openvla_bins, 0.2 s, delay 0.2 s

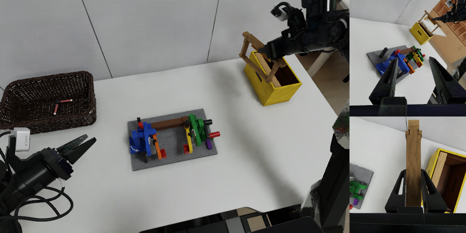R 266 -202 638, -38 -13 92, 85 -44 29, 22. L -201 54 486, 65 -56 52, 66 7 -75, 50. Camera 671, 0 -51 -86

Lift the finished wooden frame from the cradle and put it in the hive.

144 122 132 129 133 138 28 128 128 128 128 128 128 140
